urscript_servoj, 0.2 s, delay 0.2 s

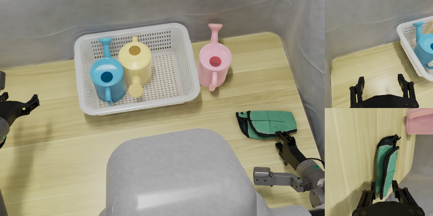R joints -50 26 14 -110 -63 -9 11, 297 -346 44, 79 11 -60, 60 7 80, 34. L joints 8 25 -20 -115 -10 57 -32, 464 346 193, 78 -18 -60, -22 -98 1, 72. Camera -28 40 1151, 39 -6 -92, -14 -99 0
servoj([-0.8680, 0.4491, 0.2502, -1.9276, -1.0973, -0.1552, 0.1958]) # right
rq_move(136) # right
servoj([0.1458, 0.4353, -0.3430, -2.0092, -0.1665, 0.9911, -0.5639]) # left
rq_move(0) # left

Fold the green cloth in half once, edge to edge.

servoj([-0.9772, 0.5135, 0.4321, -2.2100, -0.9214, -0.1064, 0.5724]) # right
rq_move(127) # right
